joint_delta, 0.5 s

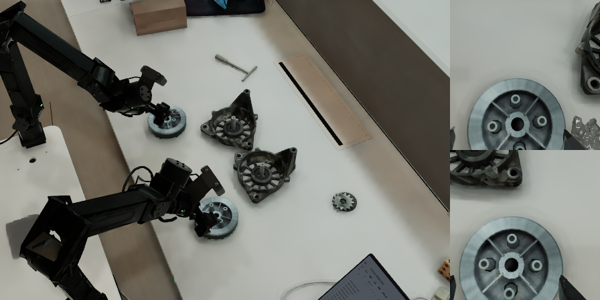R joints 29 83 43 -9 17 18, 343 -168 77, 67 5 -75, 8 -100 1, 78. L joints -37 90 52 -22 -40 -52, 347 186 91, 67 28 -69, 43 -90 4, 79. Camera 96 -806 1182, 26 56 -79, 91 -42 0

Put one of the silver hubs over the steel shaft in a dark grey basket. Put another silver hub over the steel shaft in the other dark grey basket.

R500514515485494503499 L507559572414520445499
